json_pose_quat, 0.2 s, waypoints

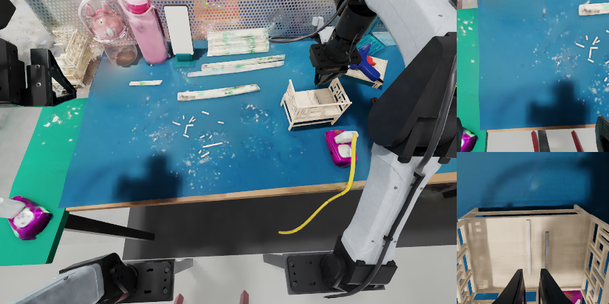R 448 -256 121, 5 0 -100, 10 -99 0, 13. L 271 278 302, 46 1 -89, 0 -100 -1, 98. Camera 51 4 543, 42 -2 -91, -4 -100 0
{"right": {"position": [0.448, -0.256, 0.121], "rotation": [0.000, -0.998, -0.051, -0.025], "gripper": 0.013}, "left": {"position": [0.271, 0.278, 0.302], "rotation": [0.006, -0.972, 0.000, -0.234], "gripper": 0.098}}

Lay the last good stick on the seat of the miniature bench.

{"right": {"position": [0.423, -0.217, 0.143], "rotation": [0.004, -0.988, -0.151, 0.003], "gripper": 0.020}}
